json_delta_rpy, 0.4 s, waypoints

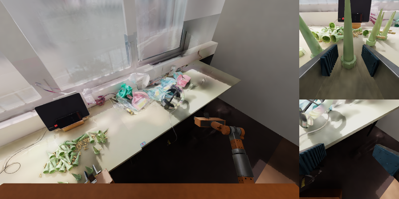R 605 -389 98, 75 0 -67, -1 -100 -1, 88. L 272 352 34, 73 65 -21, 66 -75 0, 43. Base. Camera 59 -1 841, 71 0 -71, 0 -100 0

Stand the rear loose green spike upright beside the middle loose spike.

{"right": {"position": {"x": 0.0, "y": 0.0, "z": 0.1}, "rotation": {"roll": 0.0, "pitch": 0.1, "yaw": 0.0}}, "left": {"position": {"x": 3.7, "y": 1.1, "z": 79.6}, "rotation": {"roll": -10.0, "pitch": 12.1, "yaw": 4.1}, "grip": 0.50}}
